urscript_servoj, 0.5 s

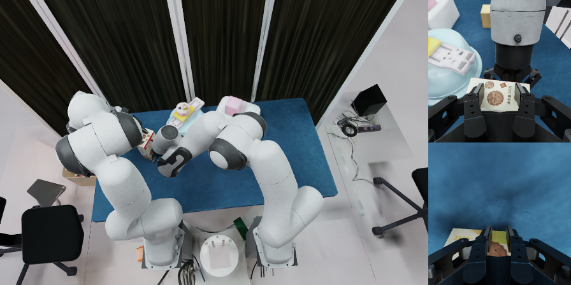R joints 37 41 17 -114 -8 176 118, 387 322 28, 12 40 -91, -95 30 1, 22. L joints 12 15 18 -123 -35 98 109, 424 355 166, -18 -69 -71, -96 26 -1, 45. Camera -178 -5 1219, 47 1 -88, -2 -100 -2
servoj([0.6516, 0.7093, 0.2935, -1.9935, -0.1317, 3.0776, 2.0585]) # right
rq_move(188) # right
servoj([0.2123, 0.2581, 0.3208, -2.1429, -0.6030, 1.7125, 1.9096]) # left
rq_move(120) # left

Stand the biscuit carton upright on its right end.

servoj([0.6536, 0.7000, 0.2890, -1.9984, -0.1315, 3.0689, 2.0609]) # right
servoj([0.2195, 0.2541, 0.3278, -2.1133, -0.5747, 1.6836, 1.8838]) # left
